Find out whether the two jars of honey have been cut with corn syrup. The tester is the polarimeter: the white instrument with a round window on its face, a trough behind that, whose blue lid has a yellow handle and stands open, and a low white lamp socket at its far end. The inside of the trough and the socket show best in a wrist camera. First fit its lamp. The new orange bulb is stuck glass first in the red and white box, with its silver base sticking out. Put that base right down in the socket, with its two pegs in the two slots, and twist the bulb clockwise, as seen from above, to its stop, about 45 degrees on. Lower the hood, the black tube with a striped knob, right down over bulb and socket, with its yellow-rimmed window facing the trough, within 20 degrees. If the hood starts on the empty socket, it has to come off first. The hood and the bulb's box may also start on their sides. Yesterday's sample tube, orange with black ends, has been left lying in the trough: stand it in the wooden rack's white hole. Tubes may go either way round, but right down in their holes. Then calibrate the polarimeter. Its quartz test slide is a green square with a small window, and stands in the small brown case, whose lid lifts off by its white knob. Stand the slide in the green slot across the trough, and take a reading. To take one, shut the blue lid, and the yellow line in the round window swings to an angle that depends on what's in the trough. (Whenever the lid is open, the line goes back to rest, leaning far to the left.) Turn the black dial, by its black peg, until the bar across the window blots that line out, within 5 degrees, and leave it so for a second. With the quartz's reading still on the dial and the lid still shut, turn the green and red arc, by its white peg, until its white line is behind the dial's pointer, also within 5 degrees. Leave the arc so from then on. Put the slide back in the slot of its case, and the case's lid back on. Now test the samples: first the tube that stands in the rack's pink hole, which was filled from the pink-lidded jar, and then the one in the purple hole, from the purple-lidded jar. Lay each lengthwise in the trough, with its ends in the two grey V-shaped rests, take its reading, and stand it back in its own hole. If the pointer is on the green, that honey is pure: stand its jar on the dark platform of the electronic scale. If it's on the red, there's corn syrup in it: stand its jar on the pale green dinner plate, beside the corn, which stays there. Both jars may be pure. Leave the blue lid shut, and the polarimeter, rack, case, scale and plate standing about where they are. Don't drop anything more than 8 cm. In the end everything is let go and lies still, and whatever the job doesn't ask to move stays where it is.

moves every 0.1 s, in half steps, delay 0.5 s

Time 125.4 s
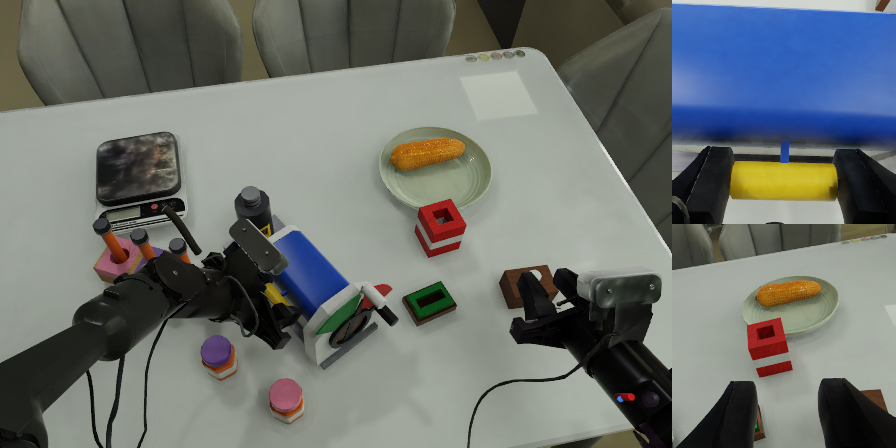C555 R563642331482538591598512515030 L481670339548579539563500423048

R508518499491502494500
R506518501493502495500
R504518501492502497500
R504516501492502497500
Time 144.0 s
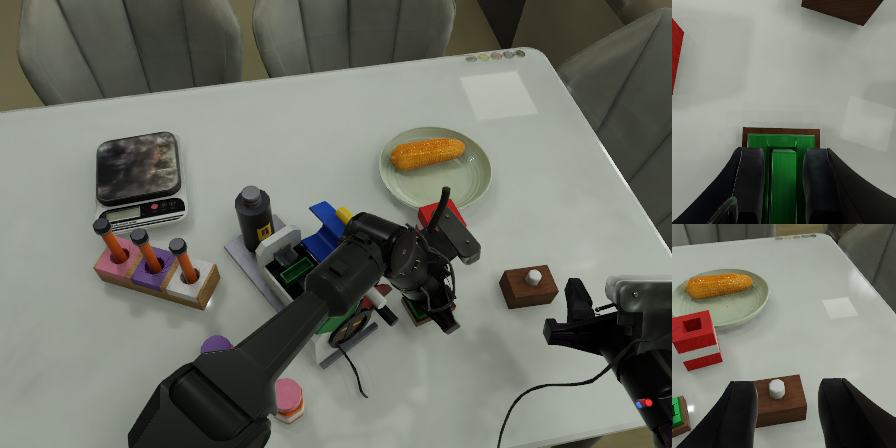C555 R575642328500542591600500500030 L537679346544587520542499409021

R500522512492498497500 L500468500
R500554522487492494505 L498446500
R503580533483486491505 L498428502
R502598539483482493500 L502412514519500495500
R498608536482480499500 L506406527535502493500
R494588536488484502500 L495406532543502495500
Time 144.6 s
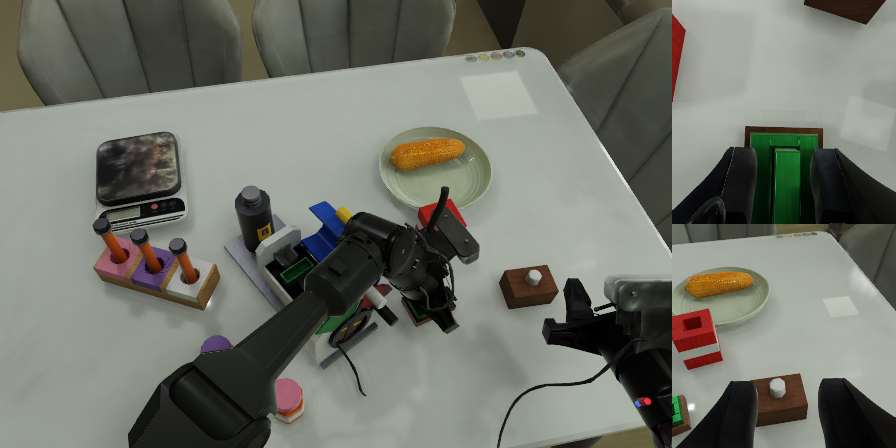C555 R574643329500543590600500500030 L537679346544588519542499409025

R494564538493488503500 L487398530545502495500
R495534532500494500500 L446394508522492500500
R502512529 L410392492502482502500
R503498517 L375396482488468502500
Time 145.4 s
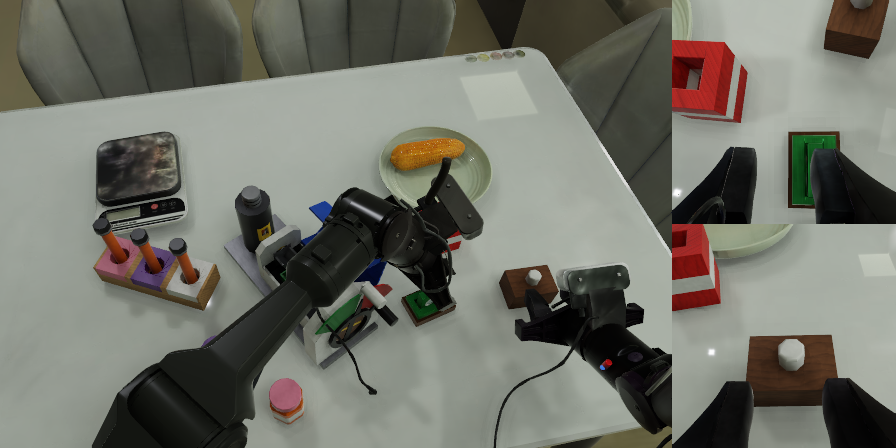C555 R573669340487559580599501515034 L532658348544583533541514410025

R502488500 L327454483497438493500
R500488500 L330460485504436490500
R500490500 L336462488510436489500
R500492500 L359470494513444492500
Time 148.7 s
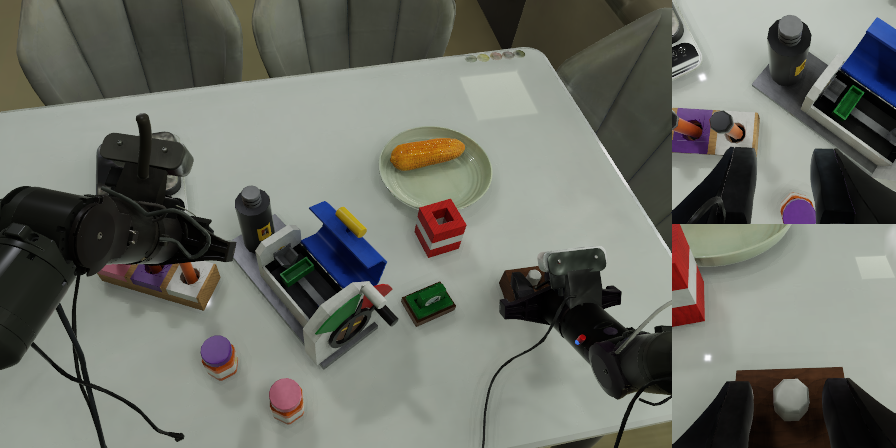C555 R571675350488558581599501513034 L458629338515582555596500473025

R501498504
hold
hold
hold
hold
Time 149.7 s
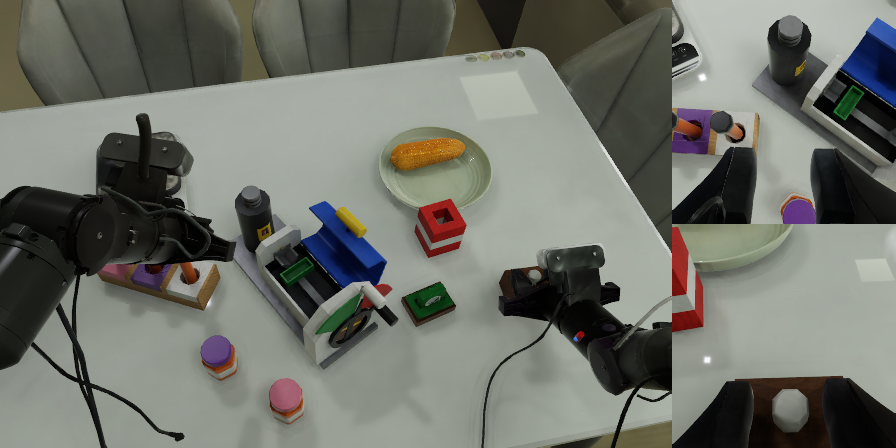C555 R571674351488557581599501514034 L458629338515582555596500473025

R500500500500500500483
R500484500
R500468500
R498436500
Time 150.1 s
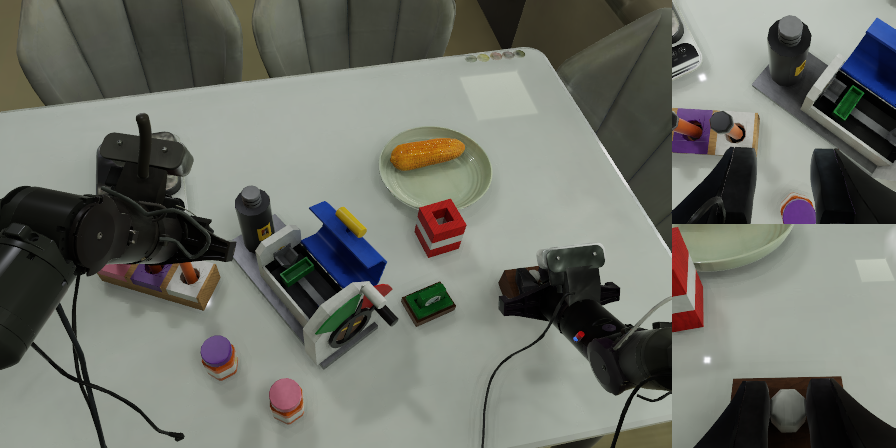C555 R571674351488557581599501514018 L458629338515582555596500473025

R494414501
R444408493500492500490
R397414484500486500490
R358432473498474500490
R343446467498468502490
R357484469496468501490
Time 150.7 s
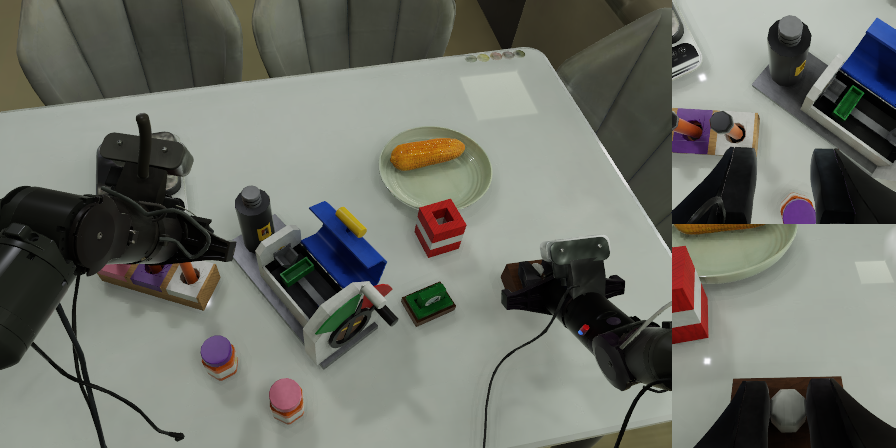C555 R571668352488557582599501514018 L458629338515582555596500473025

R375514470496470499490
R426552482498482500490
R464578494498492498490
R490572498
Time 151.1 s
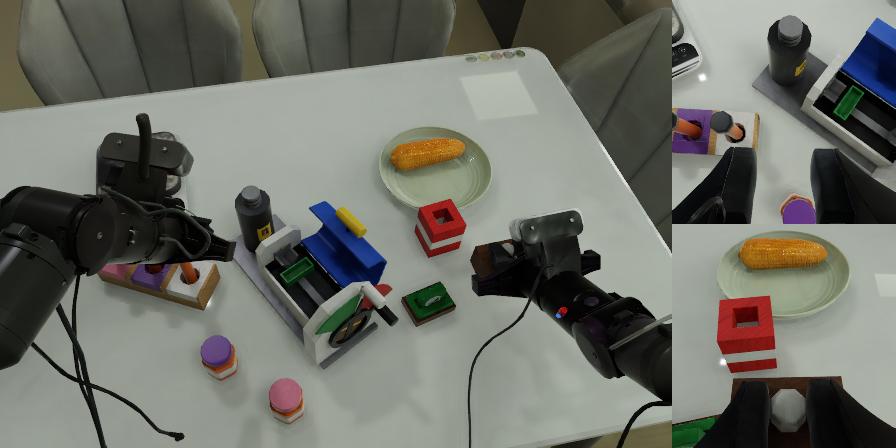C555 R553655350479556580597500526018 L458629338515582555596500473025

R499556496
R499528496
R499512496
R501506496
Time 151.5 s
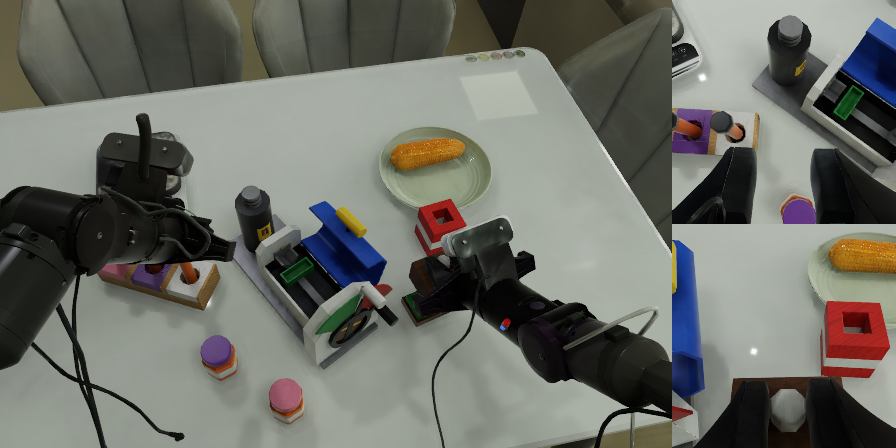C555 R534658346466557575591501540018 L458629338515582555596500473025

R501504494
R501506494
R501506494
R501504496
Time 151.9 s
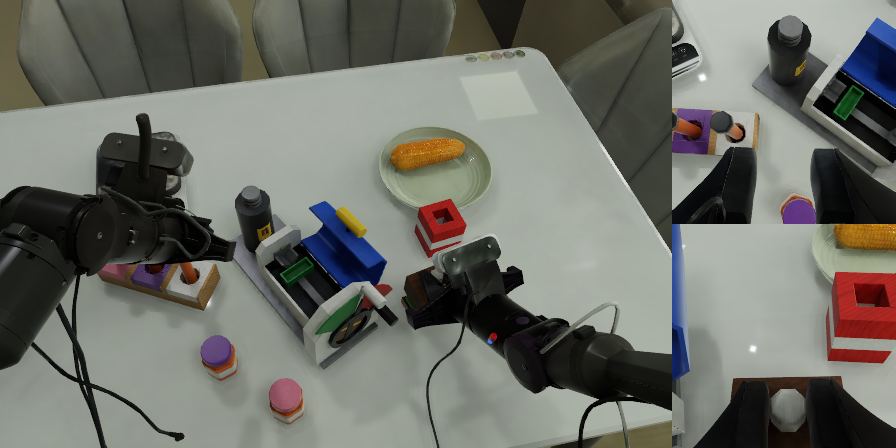C555 R534666347467557575592501540018 L458629338515582555596500473025

hold
hold
hold
R499502496
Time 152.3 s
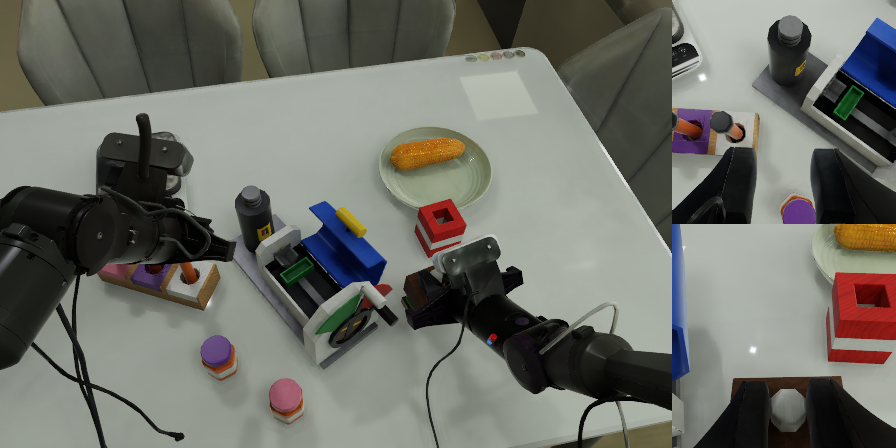C555 R534666346467557575592501540018 L458629338515582555596500473025

R497504495500496500490
R499508496
R500510498
R500512500
R502512502
R502512502
R502512502
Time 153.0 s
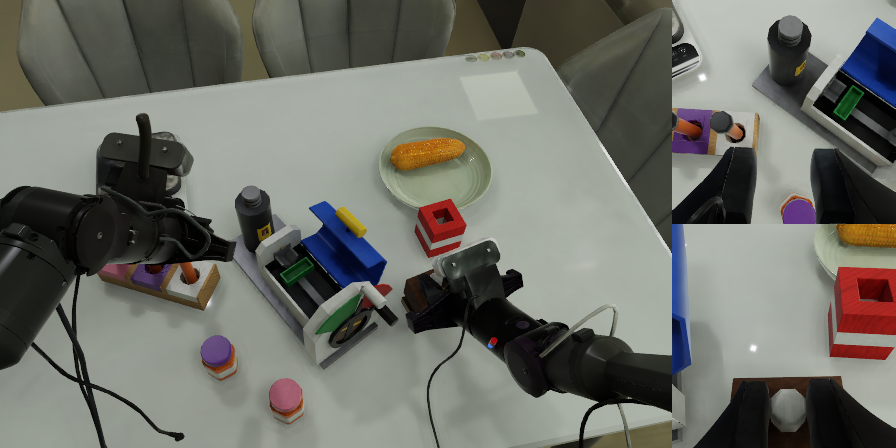C555 R534667345466557575591500541018 L458629338515582555596500473025

R502514502
R502520500
R505520497
R505516497
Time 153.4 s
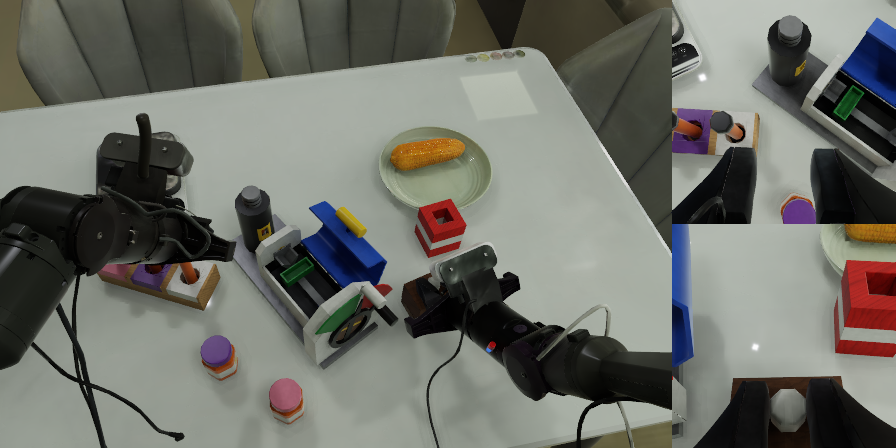C555 R533669345465557574590500543018 L458629338515582555596500473025

R502506498
R502508498
R504508499
R504506499
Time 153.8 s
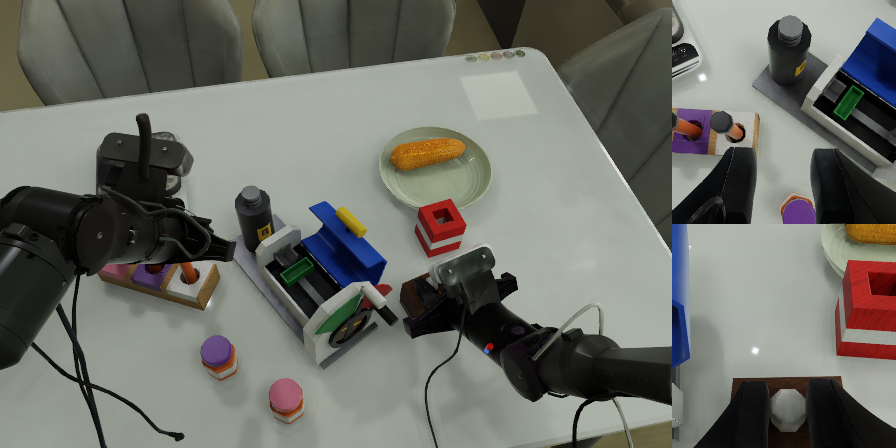C555 R533670346465556575590500543018 L458629338515582555596500473025

R503508496
R503506496
R503506496
R502506498
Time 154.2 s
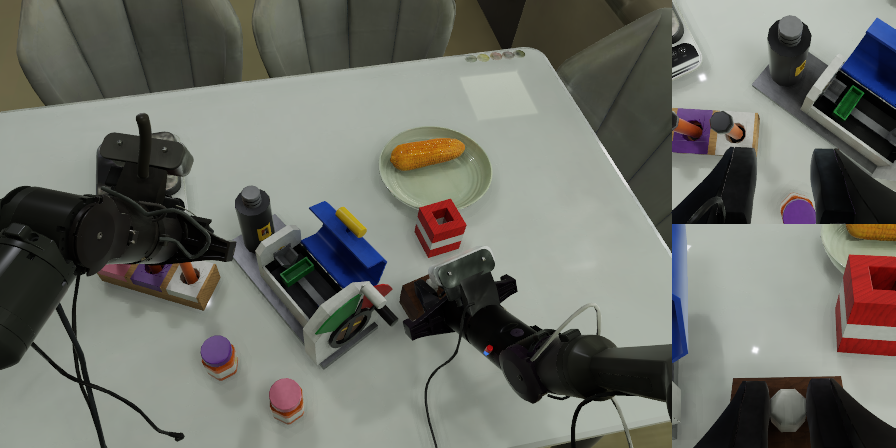C555 R533671346465556575591500542018 L458629338515582555596500473025

R502506498
R502506498
R502506498
R502506498
R502506498
R502504498
R500500500500500500490
hold
hold
hold
R500500500500500500518
R500500500500500500518
R500500500500500500513
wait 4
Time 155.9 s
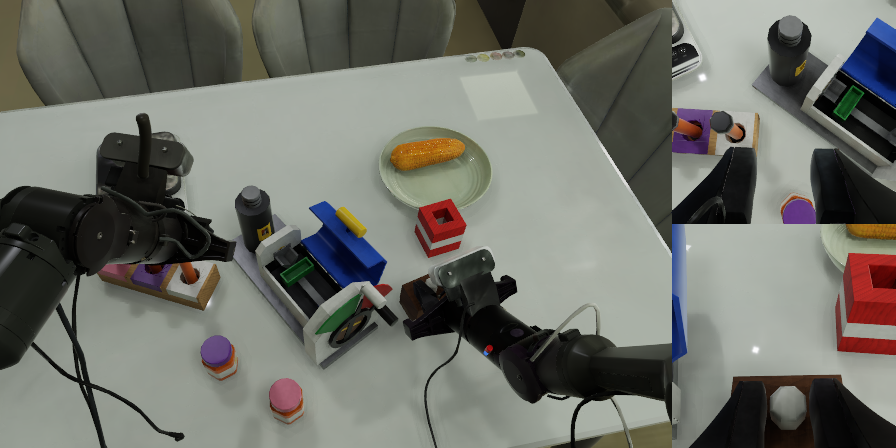C555 R533671346465556575591501542027 L458629338515582555596500473025

R506492491 L489510506504498499500
R509486481 L480522511510494500500
R518476464 L450552522524486500500
R521464455 L429574529536482500500
R518462464 L408590532549478500500
R509462479506500503500 L400594533555476499500
R503468494506500503500 L401586525559478497500
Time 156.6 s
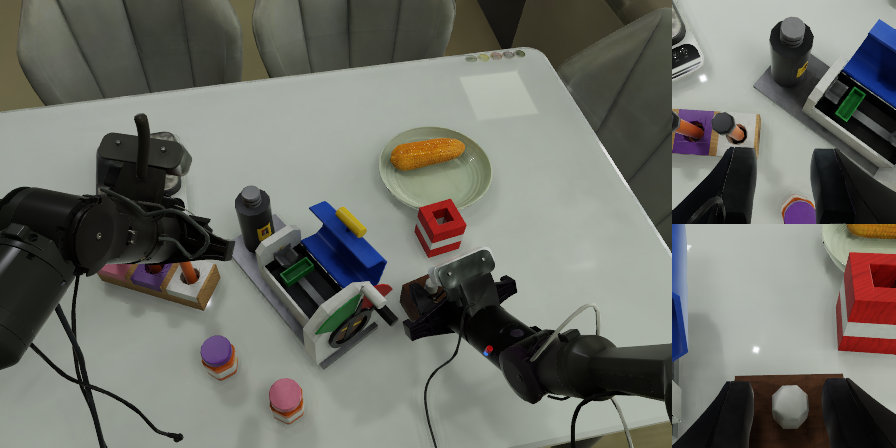C555 R533671345465557575591501542034 L457630339515582556597500474025

R497476504506500503500 L404582519559480495500
R497480508508500503500 L409580512556482493500
R494480509508500503500 L414574509554484490500
R494478509508500503500 L430556517548488489500
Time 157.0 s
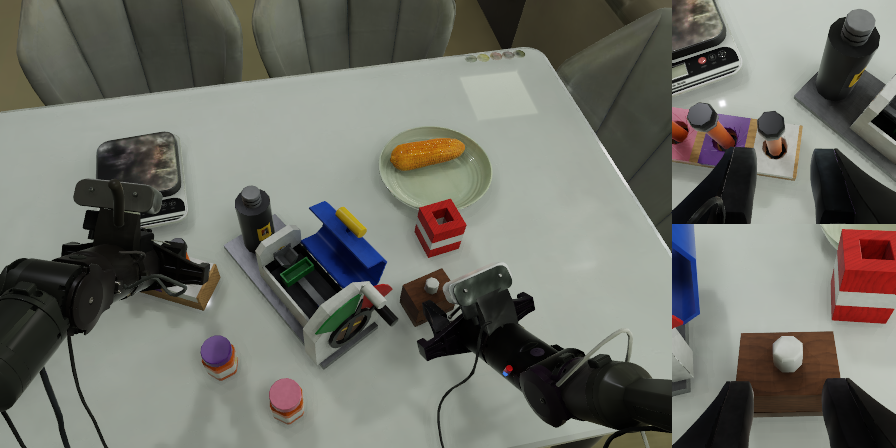C555 R537669337466560573591501542034 L445644342508570571599504485025

R494478509508500503500 L445542530542492490500
R495482507508500503500 L468518535529496495500
R495486507506500501500 L484500536521498497500
R495488507506498501500 L496486528514500498500
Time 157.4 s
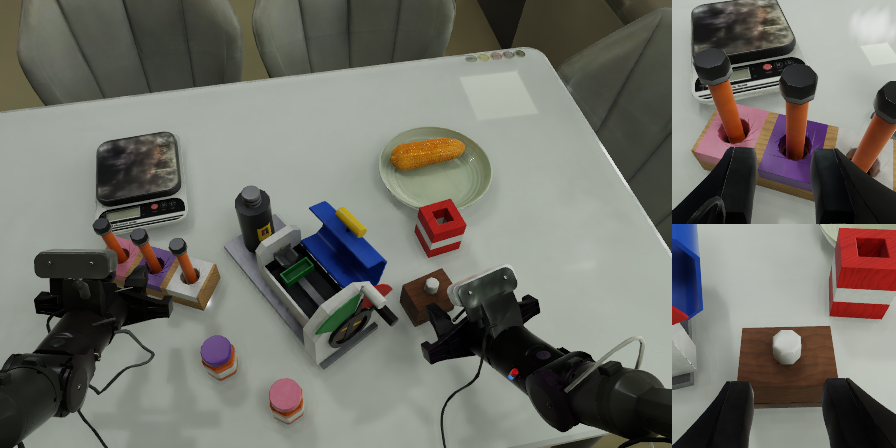C555 R538668336466560572591501542034 L428661344499548588600504499025

R497490506 L497482516512500500500
R495492505 L499482506510500500500
R495494503 L499482504508500499500
R498498502 L499480504508500499500
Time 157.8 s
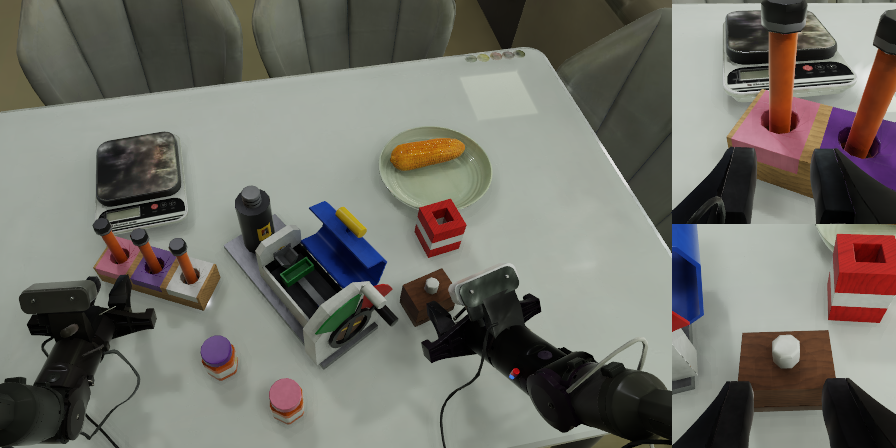C555 R538667336466559573591501542034 L419672348496533594600500504025

L499482504508498499500
L499482504508498499500
L499486504506500501500
L500492502
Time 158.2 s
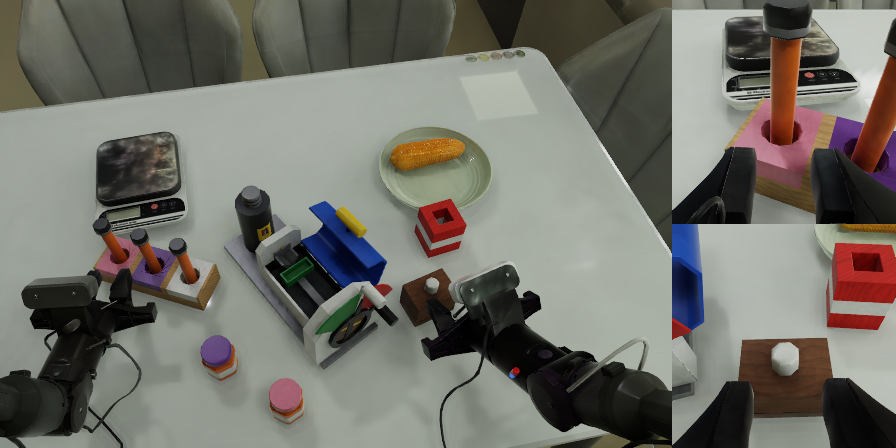C555 R537666337466558574591500542034 L419672350496531595600499504025

L500494500
L500496500
hold
L500498514
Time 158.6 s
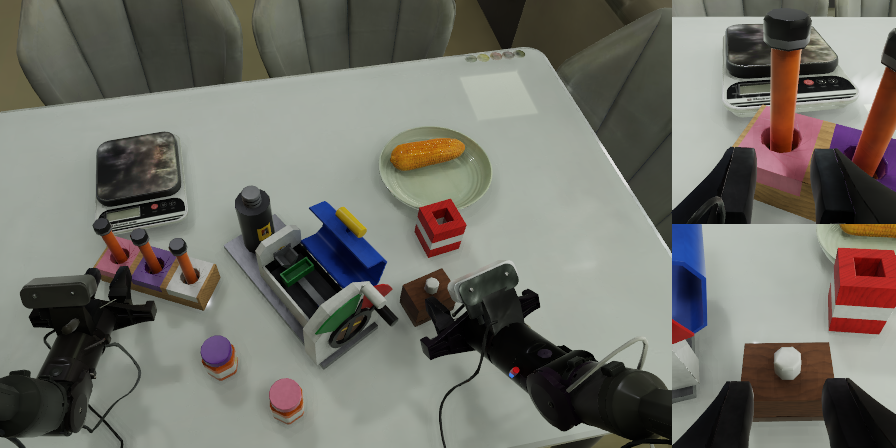C555 R537666337465557574590500543034 L419671350496529596600499504025

L498498526
L497504546502500500500
L497518556
L498524548
L501524535
L503520517
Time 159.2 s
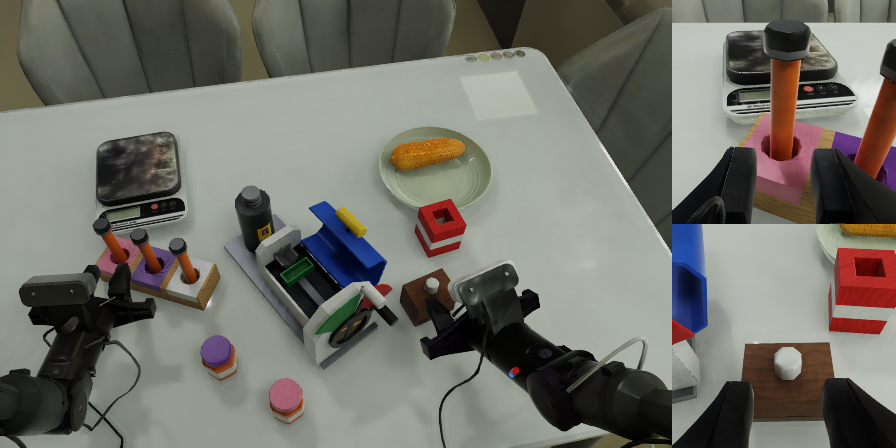C555 R537666337465557574590500543034 L419669352496527596600499504025

L503516507
L504512503
L502510500
L502510500
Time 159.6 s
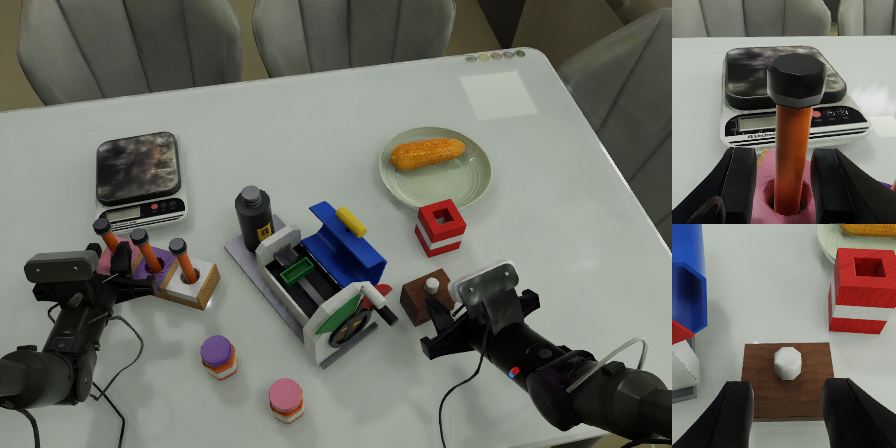C555 R537666337465557574590500543034 L418669361496525597600500504025

L502510498
L502508498
L502506500
hold
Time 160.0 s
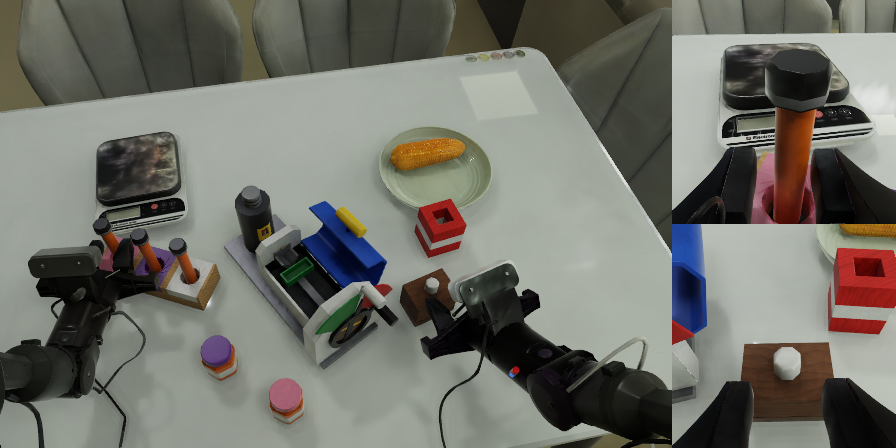C555 R537666337465557574591500543034 L418670362496525597600500504025

hold
hold
hold
hold
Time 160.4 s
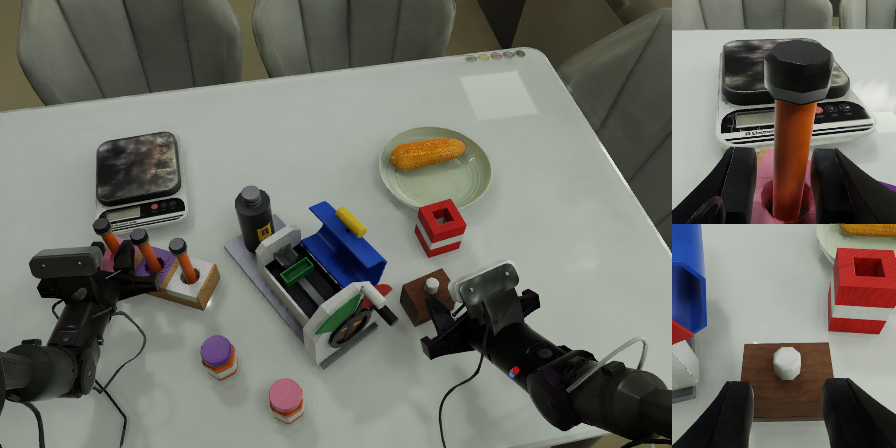C555 R537666337465557574591500543034 L418671362496527596600499505025

L500498500500500500474
L500498500500500500474
L500500500500500500485
L500500500500500500485
L500500500500500500485
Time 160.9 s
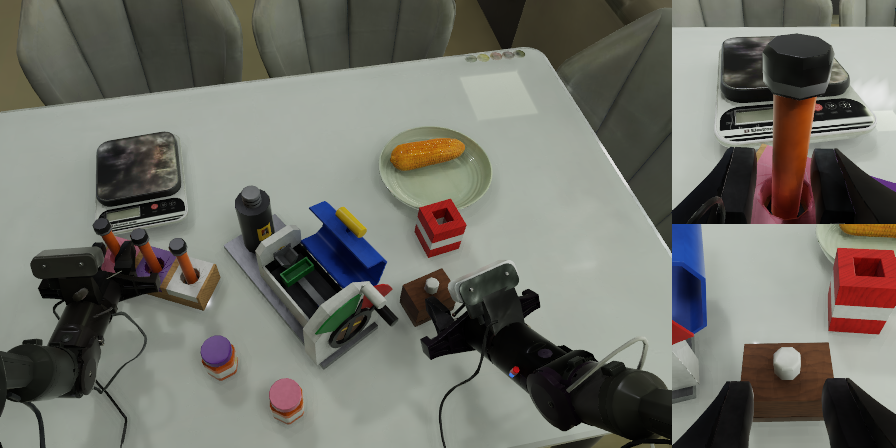C555 R537666337465557574591500543034 L418672362496527596600499505025

L500486500
L500474500
L500460500
L500446502
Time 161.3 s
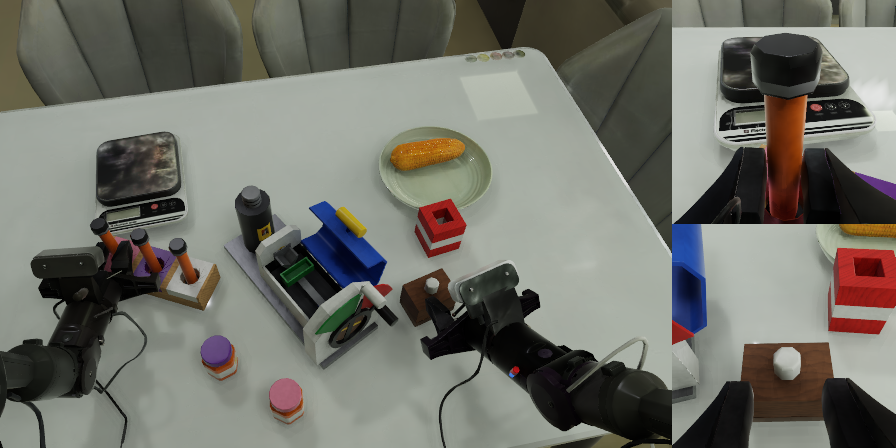C555 R537666337465557574591500543034 L418672362496527596600499504016

L502434502506500501490
L501430504508500501490
L501426504508500501490
L501424506508502501490
L511406522506496489490
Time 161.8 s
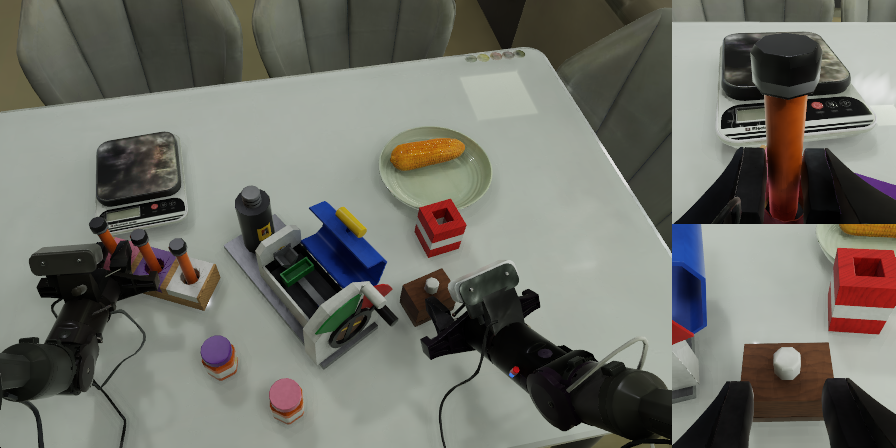C555 R537666337465557574591500543034 L418670361495530595600499505016

L520388538503492478490
L565392549490494460490
L605406551478496448490
L646440525459500437490
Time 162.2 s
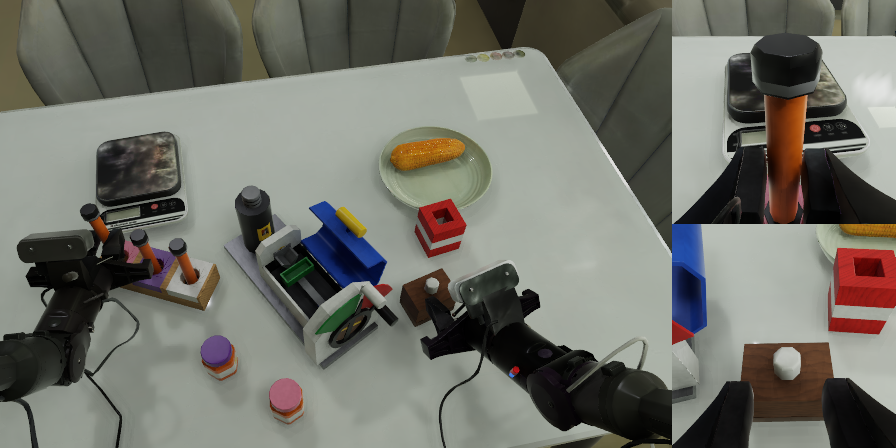C555 R537666337465557574591500543034 L418662362495530595600499506016

L668466498444502430490
L677486469432504430490
L678494449424506431490
L677504433419510436490
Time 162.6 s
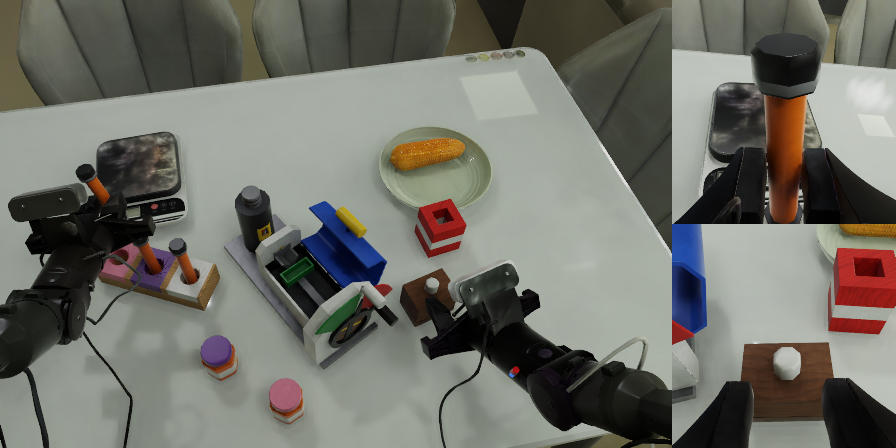C555 R537666337465557574591500543034 L424649368495534594598485510016

L677514421417514438490
L658526410409518447490
L641532401402524454490
L598546408416524466490
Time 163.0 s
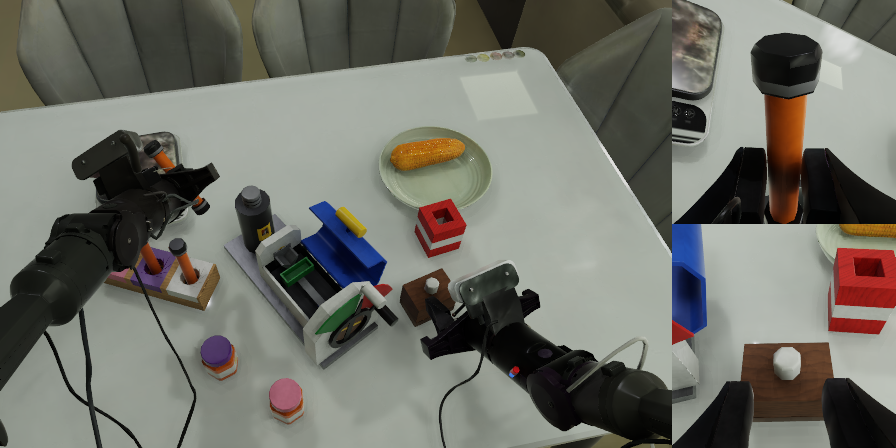C555 R537666337465557574591500543034 L452644369513561578586454521016

L566556415433522477490
L538550439459516487490
L523536457477510492490
L515512468487508494490
